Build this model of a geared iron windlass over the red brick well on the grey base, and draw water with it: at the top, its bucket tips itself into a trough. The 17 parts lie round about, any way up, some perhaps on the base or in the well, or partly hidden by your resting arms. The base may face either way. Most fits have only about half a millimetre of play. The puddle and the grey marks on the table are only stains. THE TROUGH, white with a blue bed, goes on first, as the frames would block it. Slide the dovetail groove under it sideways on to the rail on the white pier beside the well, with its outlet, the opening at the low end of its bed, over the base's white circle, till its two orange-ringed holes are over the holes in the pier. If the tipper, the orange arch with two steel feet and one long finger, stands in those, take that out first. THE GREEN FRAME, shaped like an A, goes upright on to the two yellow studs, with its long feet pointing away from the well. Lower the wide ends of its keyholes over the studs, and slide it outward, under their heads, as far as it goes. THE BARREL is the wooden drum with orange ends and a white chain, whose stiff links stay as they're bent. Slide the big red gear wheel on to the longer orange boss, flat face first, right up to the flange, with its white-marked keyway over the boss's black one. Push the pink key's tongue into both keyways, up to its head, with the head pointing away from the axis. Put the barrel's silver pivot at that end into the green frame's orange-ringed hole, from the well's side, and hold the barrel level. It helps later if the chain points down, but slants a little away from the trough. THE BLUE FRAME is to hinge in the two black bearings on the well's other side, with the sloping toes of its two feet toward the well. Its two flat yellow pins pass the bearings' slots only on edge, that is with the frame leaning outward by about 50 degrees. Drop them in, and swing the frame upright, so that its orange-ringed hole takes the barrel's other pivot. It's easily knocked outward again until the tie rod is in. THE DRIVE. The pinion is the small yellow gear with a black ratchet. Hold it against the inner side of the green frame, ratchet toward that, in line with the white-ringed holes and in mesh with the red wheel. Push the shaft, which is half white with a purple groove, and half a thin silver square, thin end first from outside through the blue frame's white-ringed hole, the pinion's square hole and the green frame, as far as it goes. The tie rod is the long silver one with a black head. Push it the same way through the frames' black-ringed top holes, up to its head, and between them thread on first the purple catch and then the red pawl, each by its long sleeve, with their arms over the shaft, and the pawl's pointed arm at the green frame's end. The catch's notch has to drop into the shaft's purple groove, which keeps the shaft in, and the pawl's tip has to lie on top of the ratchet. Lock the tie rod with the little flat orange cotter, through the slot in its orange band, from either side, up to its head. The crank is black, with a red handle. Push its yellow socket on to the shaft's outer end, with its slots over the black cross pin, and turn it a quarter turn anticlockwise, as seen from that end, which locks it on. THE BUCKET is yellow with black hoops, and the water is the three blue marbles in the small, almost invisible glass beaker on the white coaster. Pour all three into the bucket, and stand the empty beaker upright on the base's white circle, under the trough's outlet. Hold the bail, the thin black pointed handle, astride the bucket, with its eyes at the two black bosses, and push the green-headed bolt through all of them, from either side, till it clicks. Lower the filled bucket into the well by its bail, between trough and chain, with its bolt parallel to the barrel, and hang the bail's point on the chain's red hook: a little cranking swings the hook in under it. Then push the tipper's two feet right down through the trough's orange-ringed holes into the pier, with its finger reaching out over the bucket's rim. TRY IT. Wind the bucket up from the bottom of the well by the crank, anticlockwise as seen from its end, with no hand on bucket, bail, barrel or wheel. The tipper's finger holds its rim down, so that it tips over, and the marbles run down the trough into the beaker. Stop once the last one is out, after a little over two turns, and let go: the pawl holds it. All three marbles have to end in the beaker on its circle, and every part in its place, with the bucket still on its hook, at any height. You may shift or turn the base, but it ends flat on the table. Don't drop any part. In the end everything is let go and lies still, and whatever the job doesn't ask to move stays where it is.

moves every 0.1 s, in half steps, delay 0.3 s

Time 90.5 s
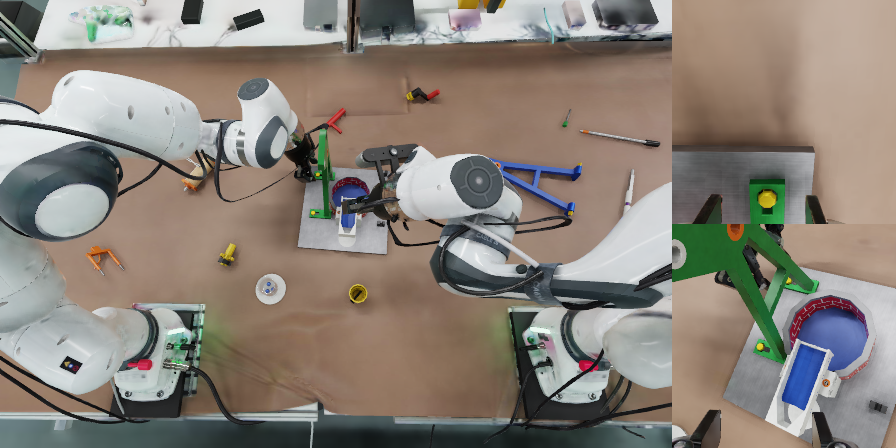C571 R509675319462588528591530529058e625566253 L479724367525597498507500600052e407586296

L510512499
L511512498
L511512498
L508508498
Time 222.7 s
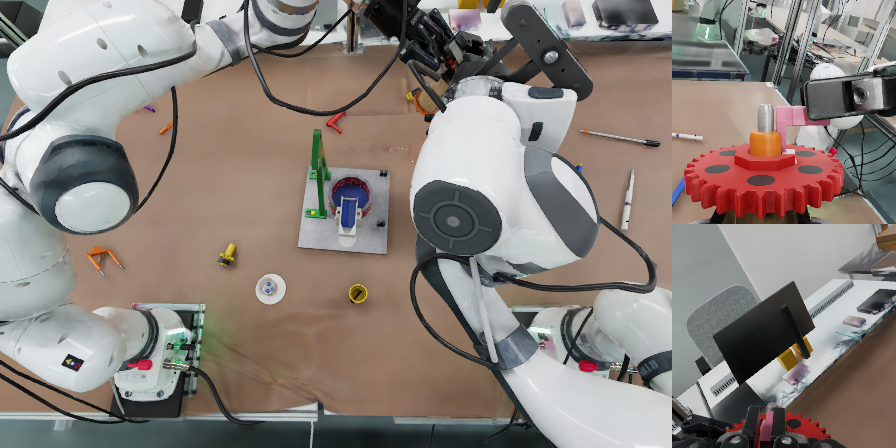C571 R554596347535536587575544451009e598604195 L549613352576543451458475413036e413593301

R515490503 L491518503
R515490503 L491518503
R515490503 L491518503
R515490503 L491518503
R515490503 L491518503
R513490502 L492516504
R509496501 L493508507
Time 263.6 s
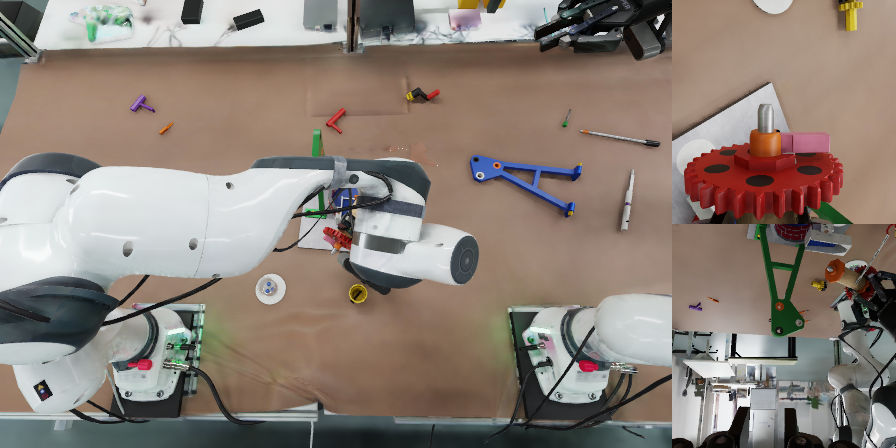C571 R584610367410540486516501401023e640565260 L502687309454580537429441539036e425582269

L480494508517542526490
L486494507518540524490
L490494508519538522490
L493494507518538519490
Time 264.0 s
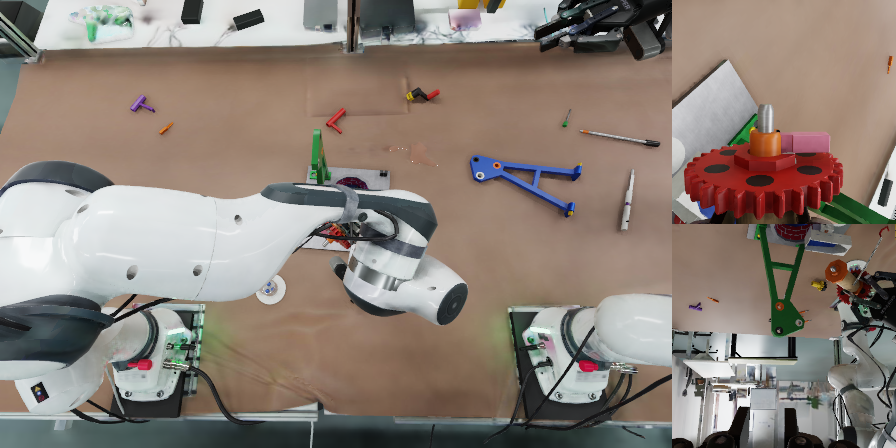C571 R584610367410540486516501401023e640565260 L500686311455568558448427544036e426582266

L497494505518538519490
L500494507518538519490
L503494509521536519490
L507494512522536517490
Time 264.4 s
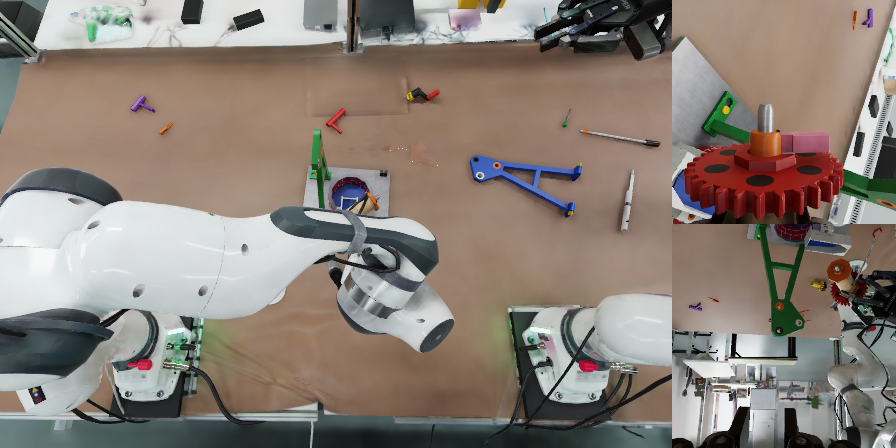C571 R584610367410540486516501401023e640565260 L501685314461556573462418543036e426582264

L510496514522536517490
L514498519522536517490
L516498523522536514490
L519498529524534514490
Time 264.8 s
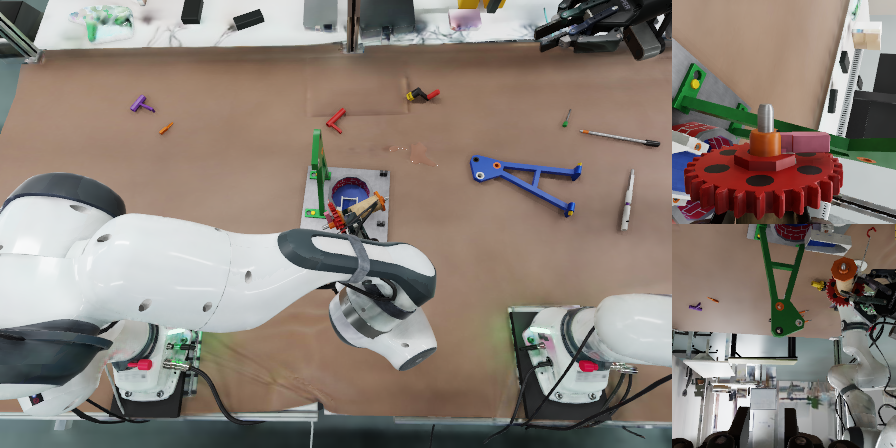C571 R584610367410540486516501401023e640565260 L504683316471544585474411538036e427582262

L521498533524534514490
L525494541525534512490
L530494549528534512490
L529494551529530510490
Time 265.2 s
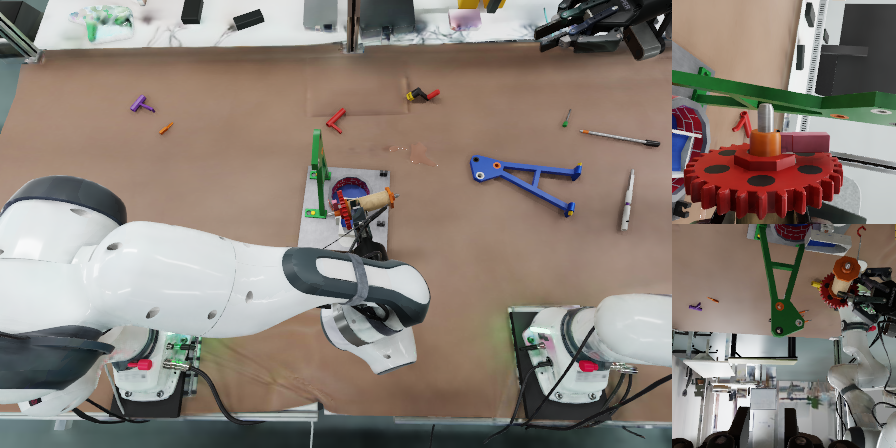C571 R584610367410540486516501401023e640565260 L508679321484530594485405527036e427582262

L526496551528528509490
L520498549526522508490
L514498551526520508490
L500502558528516509490
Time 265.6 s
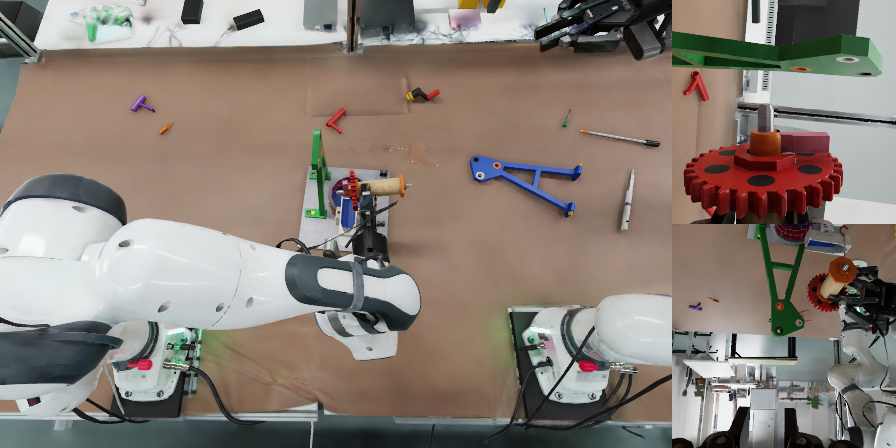C571 R584610367410540486516501401023e640565260 L514674330499513599491401513036e427583263

L487508559526514508490
L482518545519510508490
L476524537514506507490
L474524528510504507490
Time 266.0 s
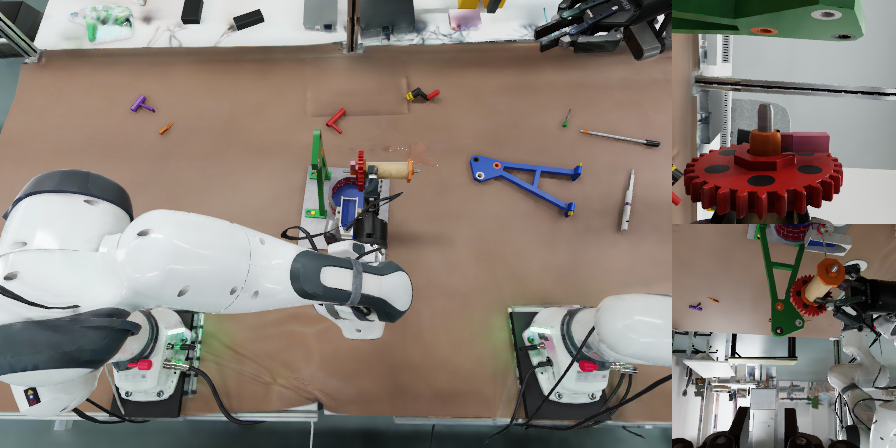C571 R584610367410540486516501401023e640565260 L518670339507499600494400500036e429584264

L474524524509504508490
L476524522507504507490
L475526519504504508490
L479528513501502506490
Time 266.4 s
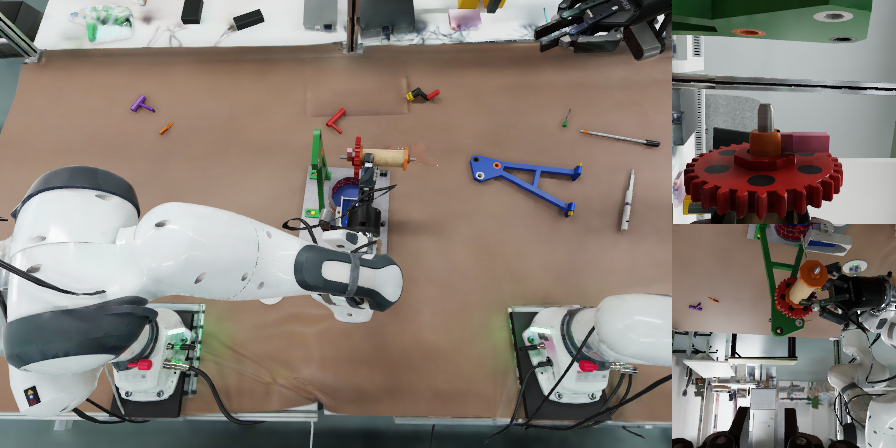C571 R584610367410540486516501401023e640565260 L516669346510488599495401489036e430586267

L477528506
L475528505
L471528504498502506490
L468526505498502506490
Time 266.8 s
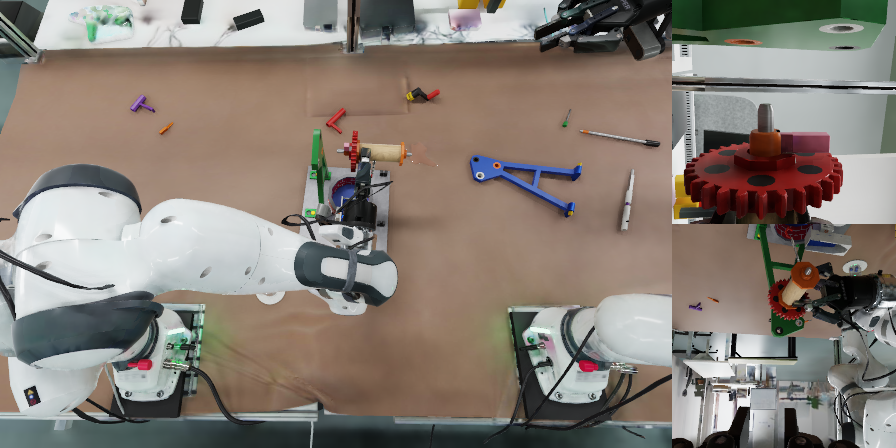C571 R584610367410540486516501401023e640565260 L514669350511484598496401485036e431587268

L471526504498502506490
L474524502498502506490
L478522500497502505490
L481522499497502505490
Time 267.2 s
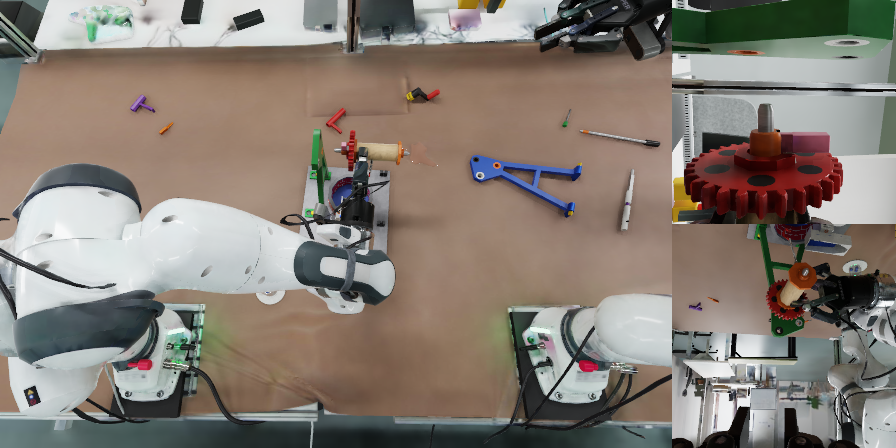C571 R584610367410540486516501401023e640565260 L512669351511483598496401484036e431587268

L482522498497502505490
L482522498497502505490
L482522498497502505490
L482522498497502505490
L482522498497502505490
L484520499
L490514501
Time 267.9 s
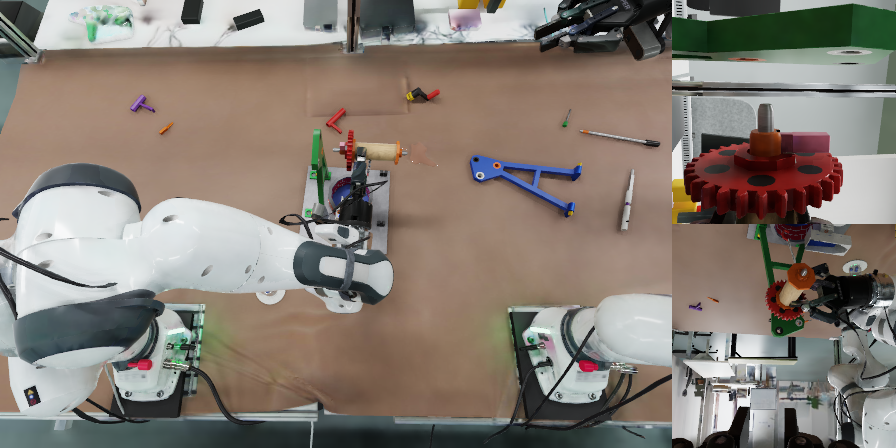C571 R584610367410540486516501401023e640565260 L512669351511483598496401483036e431587268

L496506499
hold
L504498498
L504498498
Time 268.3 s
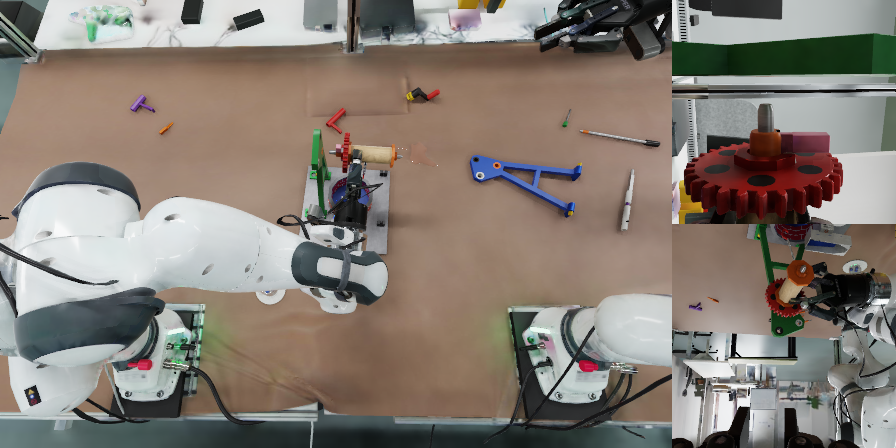C571 R584610367410540486516501401023e640565260 L509672351512484598498401484036e431587268

L504498498
L503496499
L502496501
L501496503
hold
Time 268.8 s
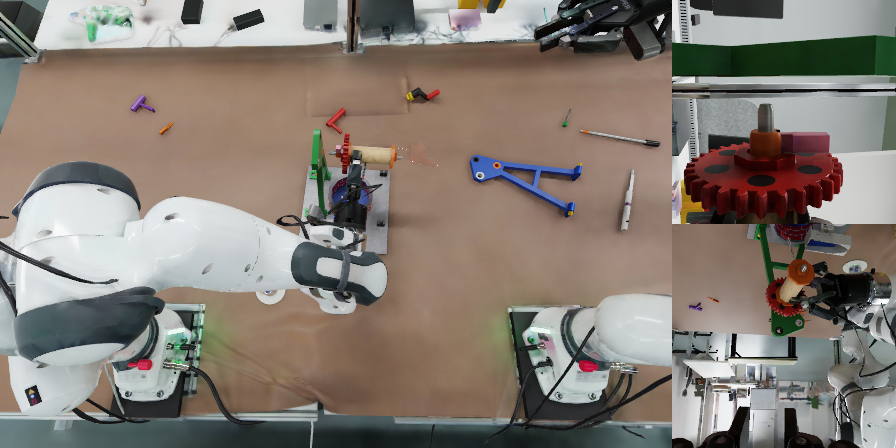C571 R584610367410540486516501401023e640565260 L509672351512484598498401484036e431587268

hold
hold
hold
hold
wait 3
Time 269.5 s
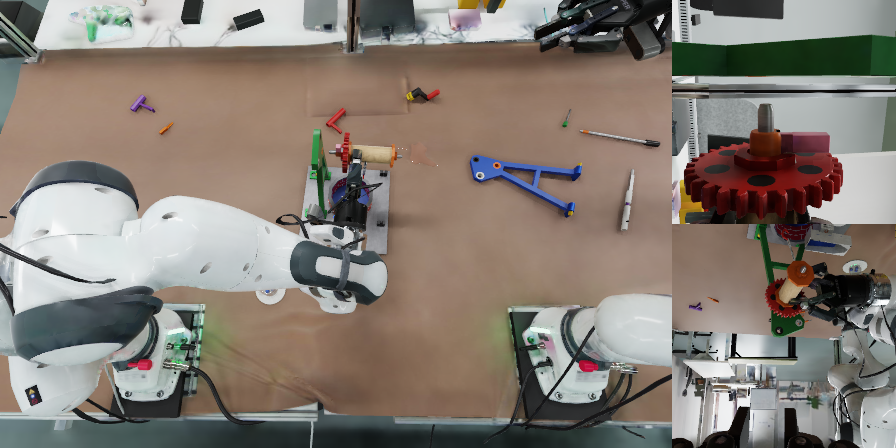C571 R584610367410540486516501401023e640565260 L509672351512484598498401484036e430586269

L497500501
L493500500
L490500501
L487500501
L486500500
L484498502501498498490
L486498500
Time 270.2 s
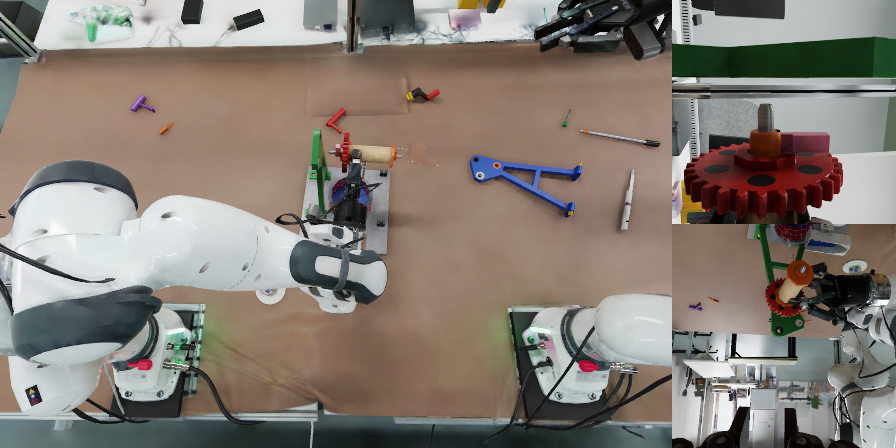C571 R584610367410540486516501401023e640565260 L509672351512485598498401485036e430586269

L484498502
L486498500
L488498499
L489498498
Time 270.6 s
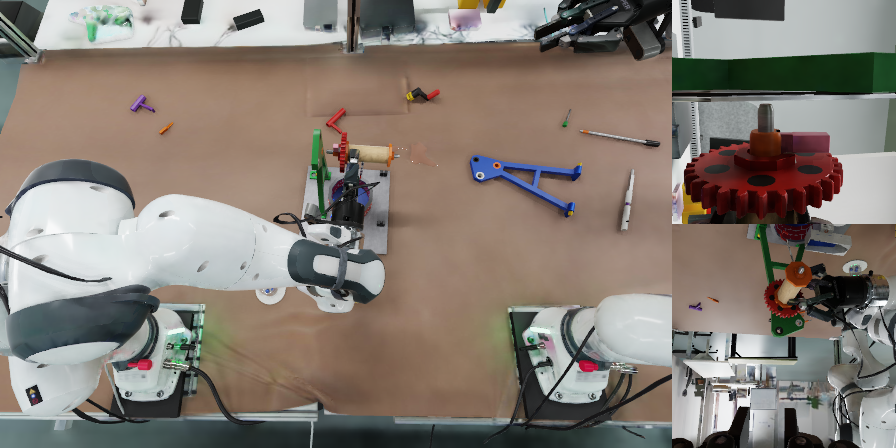C571 R584610367410540486516501401023e640565260 L508672351512485598499401485036e430586269

L492498497
L492498497
L494498498
L494498498
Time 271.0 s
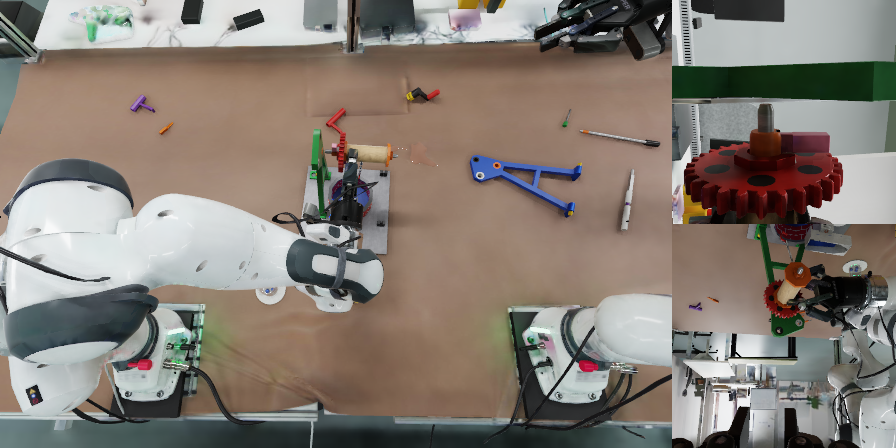C571 R584610367410540486516501401023e640565260 L507672352511485598499401485036e429586269

L494496498
L494496498
L494498498
L494498498
L492498497
L492498497
L492498497
L494498498
L494498498
L494498498
L494498498
L492498497
L493498496
L495496497
L495496497
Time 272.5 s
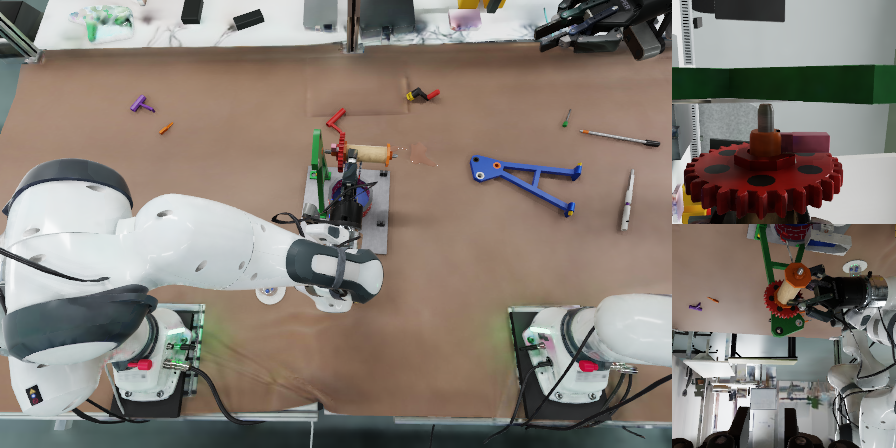C571 R584610367410540486516501401023e640565260 L507672352511485598498401485036e429586269

L497496498
L497496498
L497496498
L497498498
L497498498
L497498498
L497498498
L497498498
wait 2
L497500498
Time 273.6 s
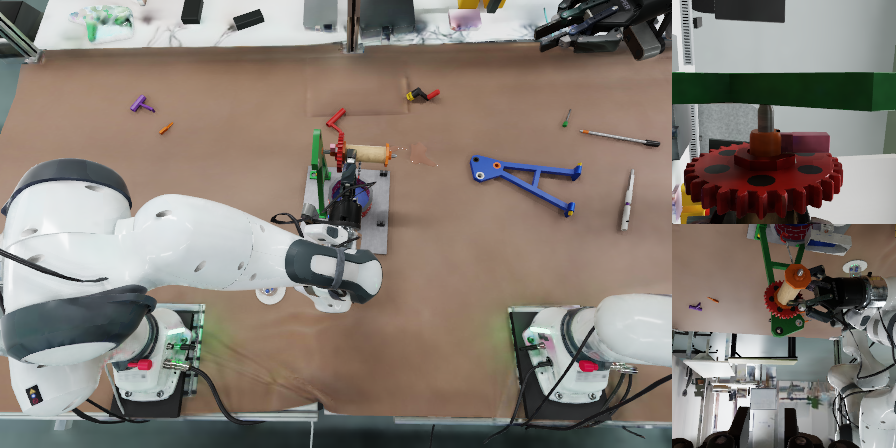C571 R584610367410540486516501401023e640565260 L506672351511484598498401485036e429585269

L497500498
L495500497
L494500498
L494500498
L494500498
L491498499
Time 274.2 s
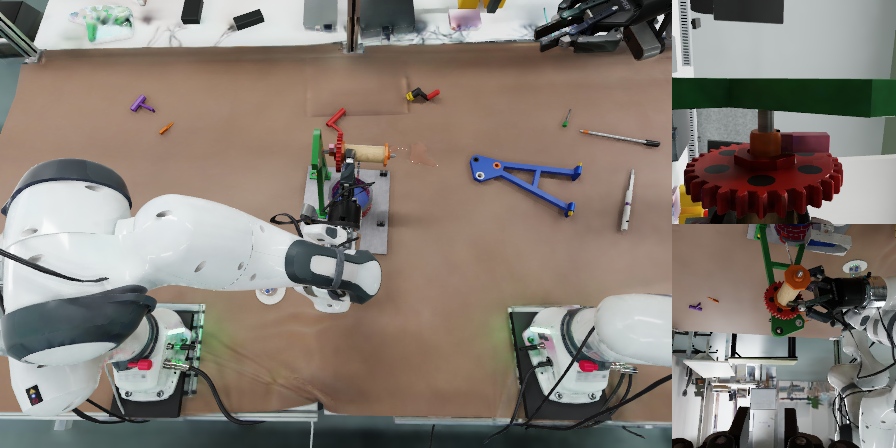C571 R584610367410540486516501401023e640565260 L505672351511484598498401484036e429585269

L491498499
L491498499
L492498502
L492498502
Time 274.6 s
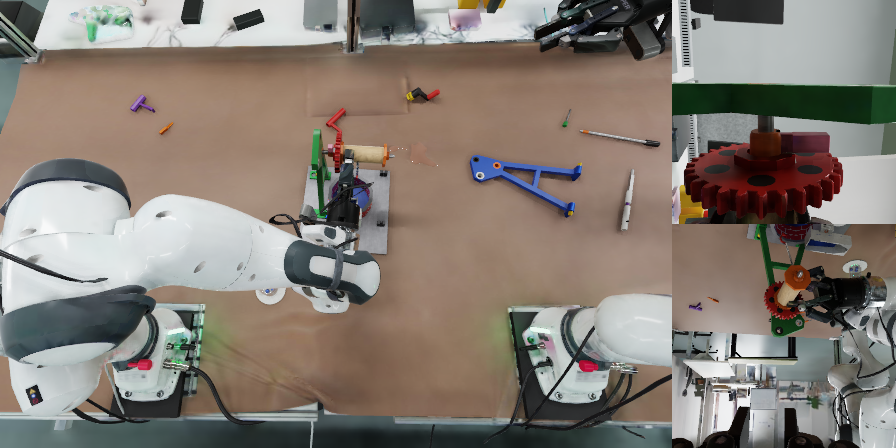C571 R584610367410540486516501401023e640565260 L505672351511484598498401484036e429585268

L490498501
L492500502
L492500502
L493500503
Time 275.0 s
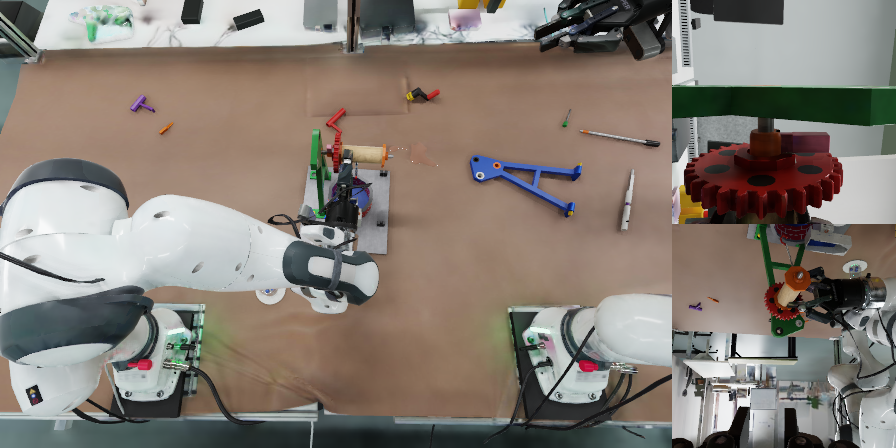C571 R584610367410540486516501401023e640565260 L504672351511484598497401484036e428585268

L493500503
L493500503
L493500503
L493500503
L493500503
L494500501
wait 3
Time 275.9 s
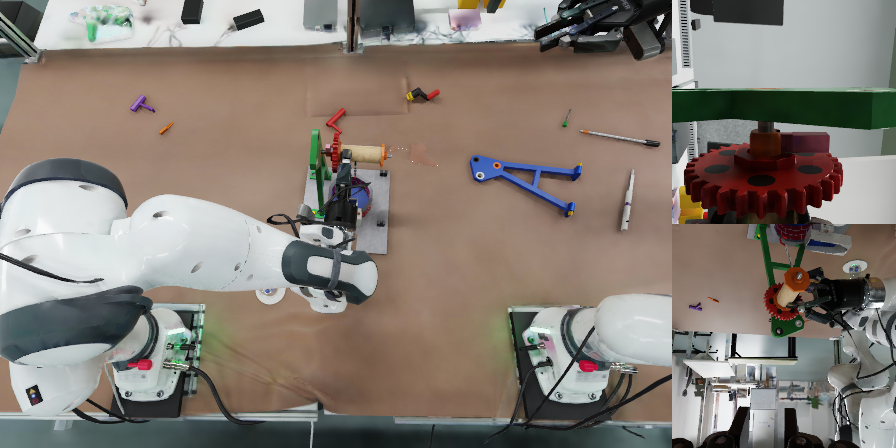C571 R584610367410540486516501401023e640565260 L503672351511484598497401484036e428585268

hold
hold
hold
hold
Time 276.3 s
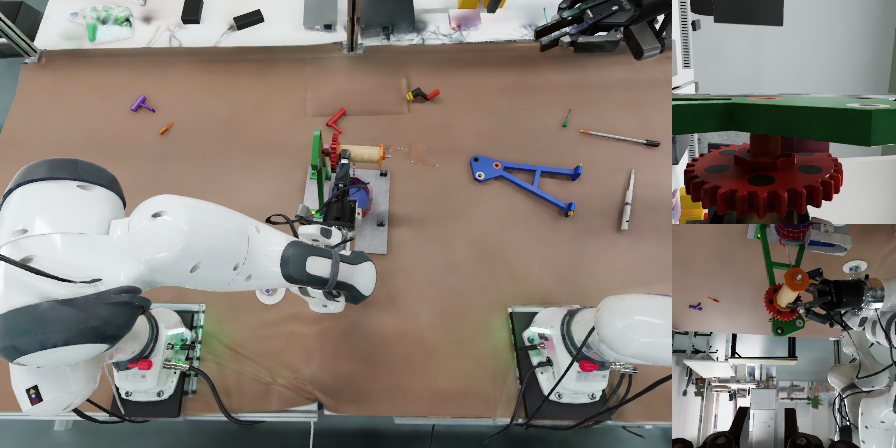C571 R584610367410540486516501401023e640565260 L502672351511484598497401484036e428584268

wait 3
L499498502
L493498503
L491498503
L488498504
L488498504
L489498502
L492500502
L492500502
L492500502
L492500502
L492500502
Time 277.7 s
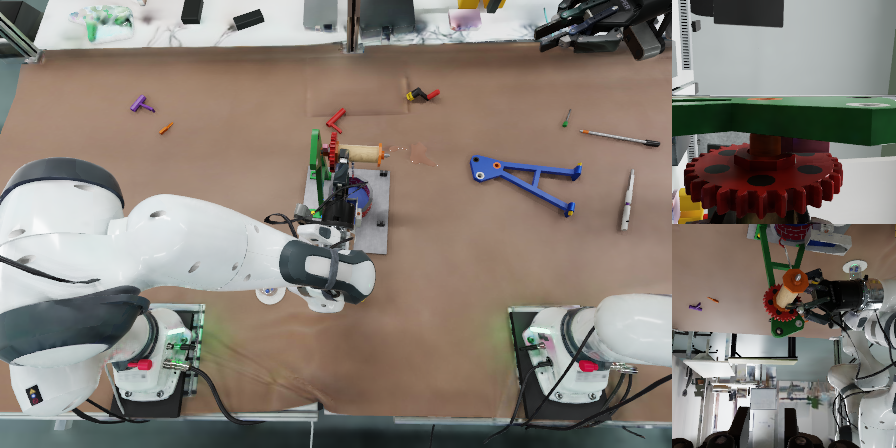C571 R584610367410540486516501401023e640565260 L502672352511484598497401484036e428584268

L494500501
L494500501
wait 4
R503514502501500491518 L500500500
R508528503499500483518 L501500498502502501490
R513552506500502468517
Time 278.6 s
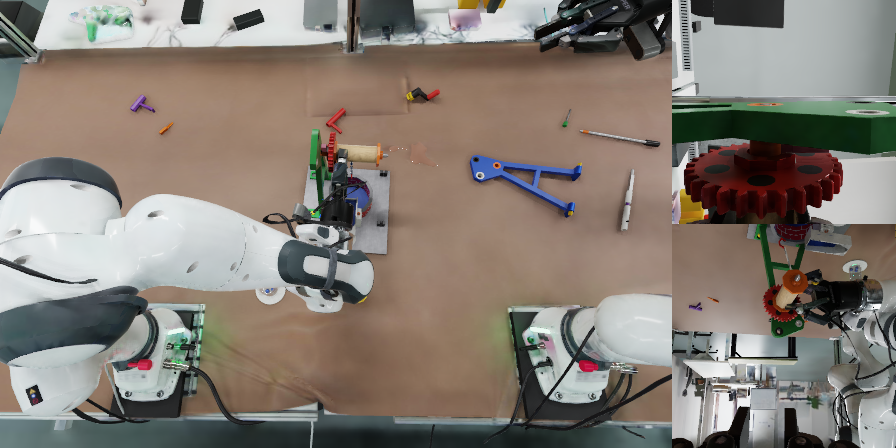C571 R584610367410540486516501401023e640565260 L501672352511484598498401484036e427584268

R514568507499502458505
R515576510502504451500
R515578510501504448500
R515578510501504448500 L504500498
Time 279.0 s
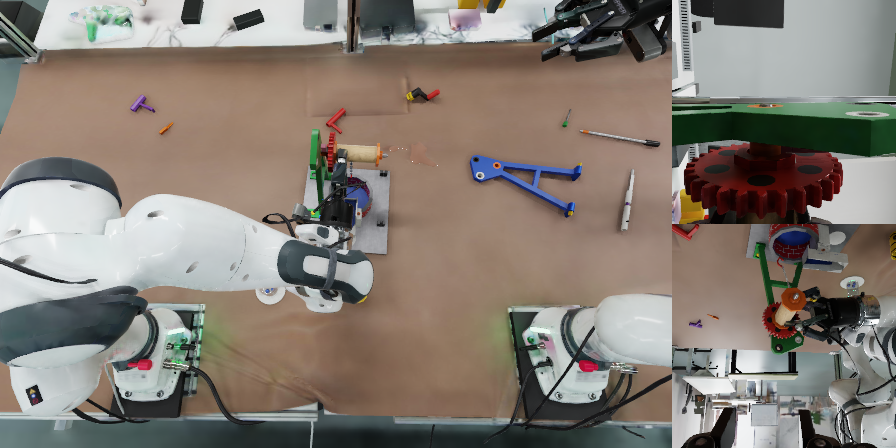C571 R585615368413548486515499401041e640565260 L501672352511484598498401484036e427584268

R518578509501504448500 L504500498
R518580509500504447500 L504500498
R521582509500502447500 L504500498
R521582509500502447500 L504500498
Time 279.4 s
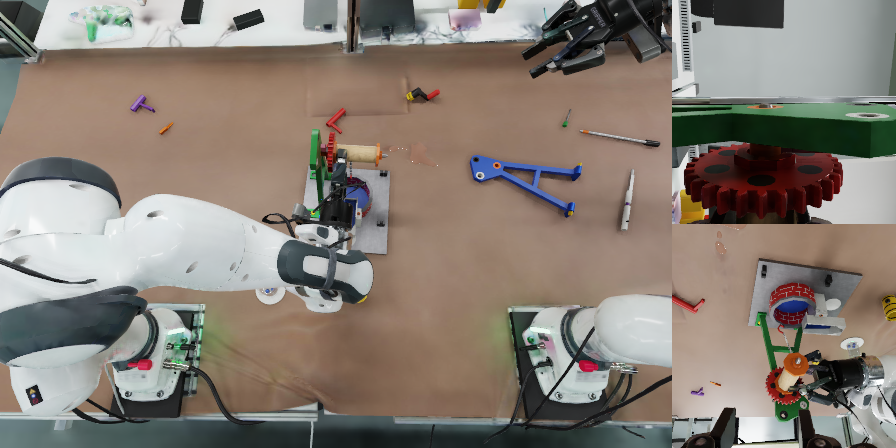C571 R587628369429569488512495401041e638565259 L501672352511484598498401484036e427584268

R519584511500502447500 L506500499
R520586513498504448500 L504500498
R518588517498504448500 L503500499
R520592521497502450500
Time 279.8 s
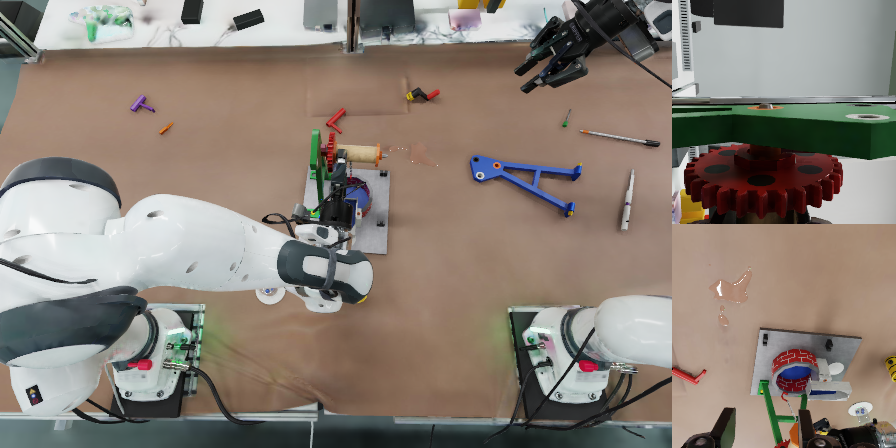C571 R590639370451586489508492401041e636565259 L501672352511484598498401484036e427584268

R519594522497502450500
R520594523497502450500
R520594523497502450500
R520594523497502450500
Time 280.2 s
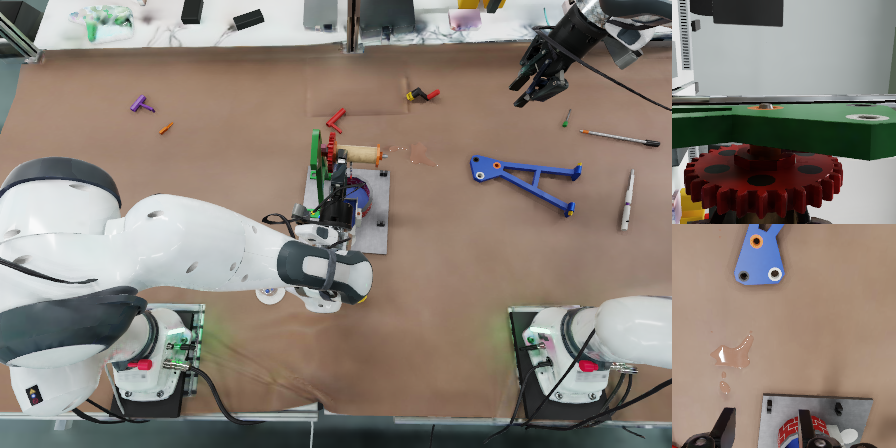C571 R593649370473596491503491400041e635565260 L501672351511484598498401484036e427584268

R520594523496502449500
R520594523496502449500
R519594525496502449500
R520592528495502451500
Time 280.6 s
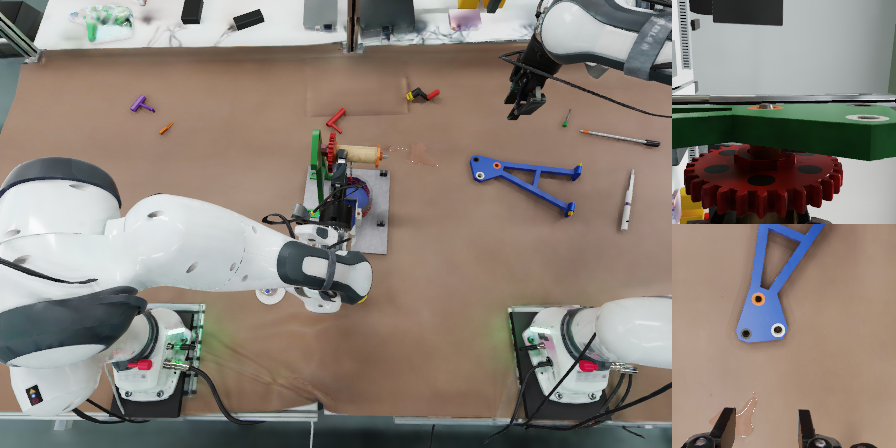C571 R597664371503600491497491400041e633567267 L501672351512484598498401484036e427584268

R523592527495504451500
R527592525493504450500
R529592524492506447500
R532594524492506447500
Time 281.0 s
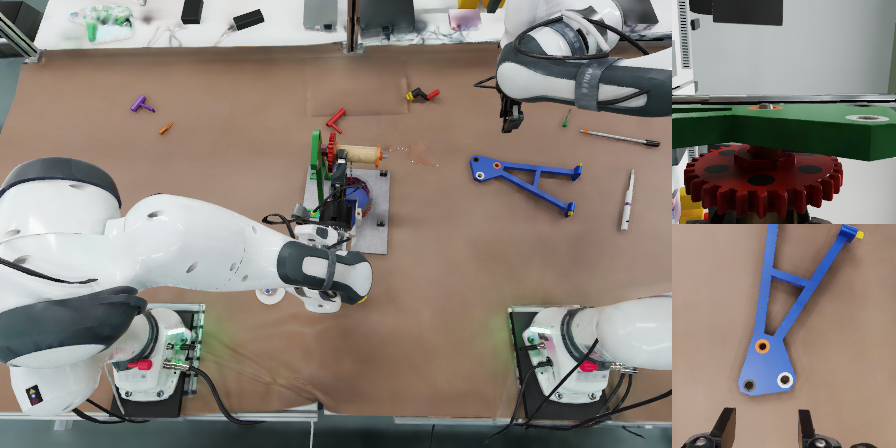C571 R600677372529595491493493400041e630570277 L501672351512484598498401484036e427584268

R535596523492506447500
R528572523492504461500
R530570523494504462500
R538570523495506458500
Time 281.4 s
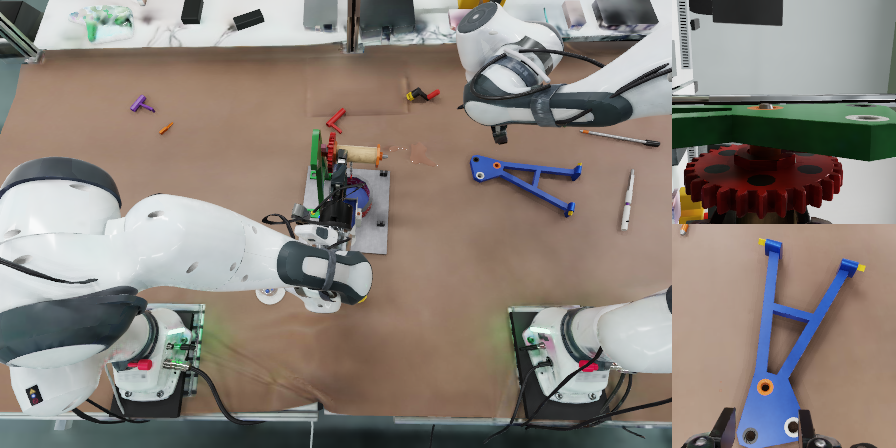C571 R605690373552585490489495401041e626576290 L501672351512484598498401484036e427584268

R537556520496504463500
R535562516495504465500
R535562516495504468500
R536556514497504469500
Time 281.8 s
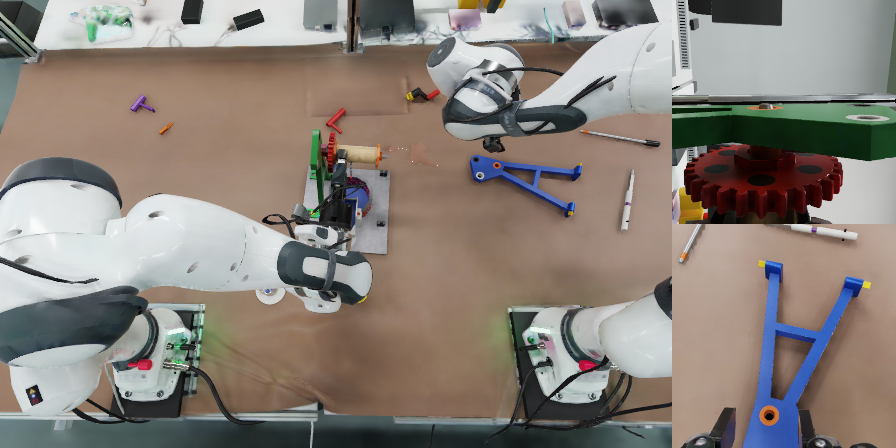C571 R609701374567573488486496401041e621584300 L501672351512483598498401484036e427584268

R532546514496502473500
R528536512496502481500e467546528
R527526511496500485500e473534518
R528518509496500488500
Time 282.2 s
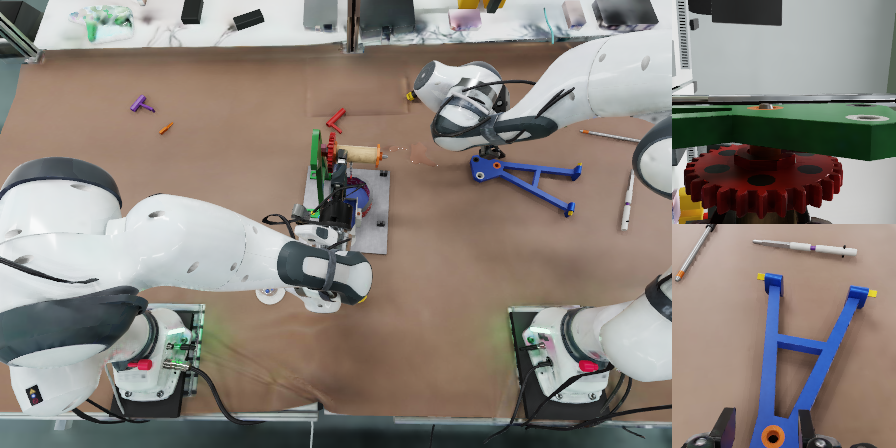C571 R614710374576564486483498401041e617591307 L501672351512483598498401484036e427584268

R522518507496500492500
R521520504496500495500
R523522506496500495500
R524526504496500495500e484518509
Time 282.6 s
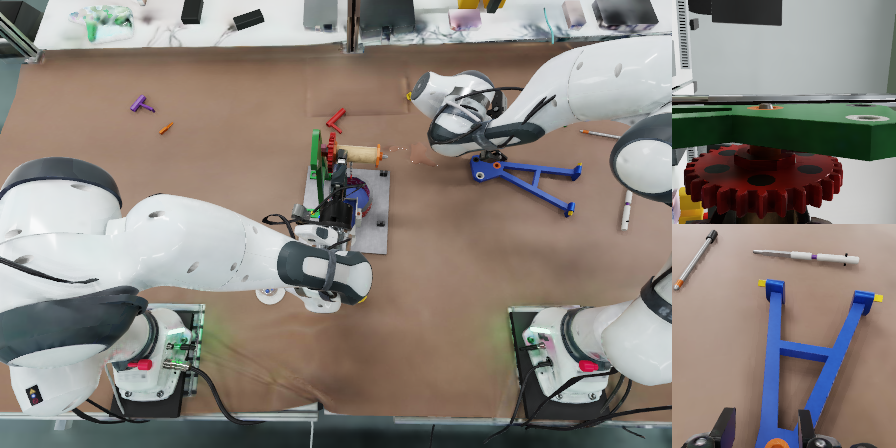C571 R617713374579559486483499401041e614594309 L501672351512483598498401484036e427584268

R522526503496500495500e483518508
R516524501496498495500
R509520497495498497500
R505518496494500498500
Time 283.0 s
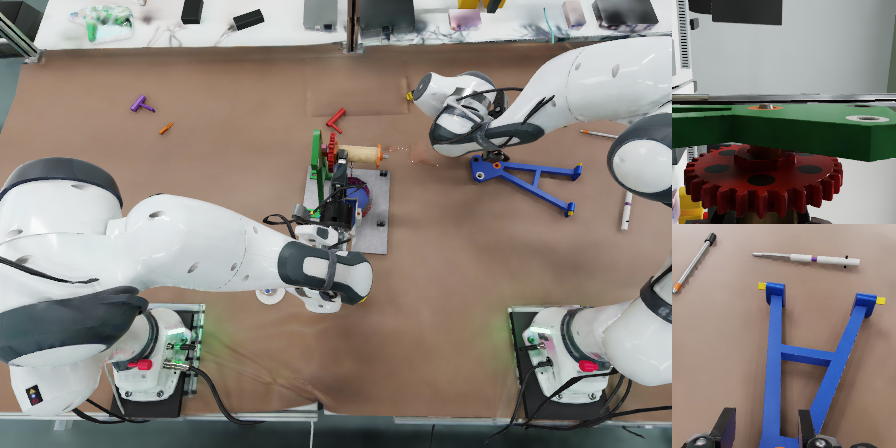C571 R619714375580558485482500402041e613595309 L501672351512483598498401484036e427584268

R505516496494500498500
R507516497494500498500
R507516497494500498500
R507516497494500498500
